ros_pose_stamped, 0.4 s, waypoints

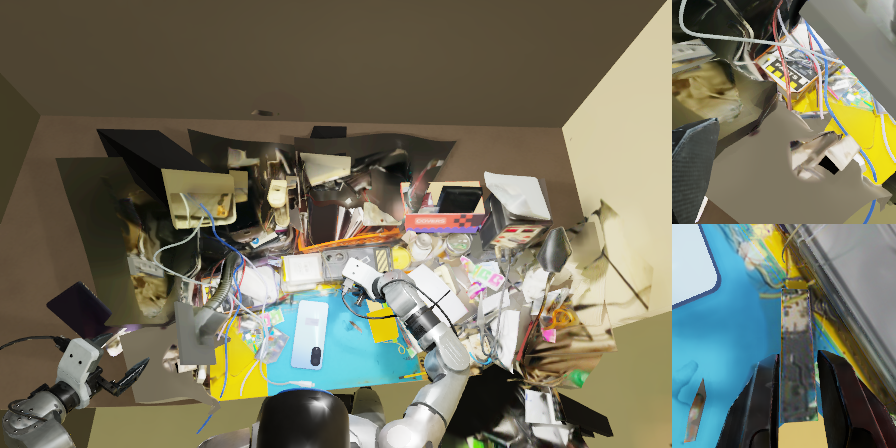R 340 -82 50, 17 47 -87, 89 -44 -6, 16. L 161 346 257, 70 -41 -59, -49 -87 3, 82. Camera 63 -18 1055, 41 -1 -91, 2 -100 2
right_pose: {position: {x: 0.3404, y: -0.0819, z: 0.0496}, orientation: {x: -0.825, y: -0.502, z: -0.203, w: 0.160}}
right_gripper: {position: 0.0155}
left_pose: {position: {x: 0.1607, y: 0.3464, z: 0.2573}, orientation: {x: 0.863, y: -0.219, z: 0.436, w: 0.129}}
left_gripper: {position: 0.0822}

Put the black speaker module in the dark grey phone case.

right_pose: {position: {x: 0.3949, y: -0.0591, z: 0.0650}, orientation: {x: -0.857, y: -0.437, z: -0.228, w: 0.151}}
right_gripper: {position: 0.0011}
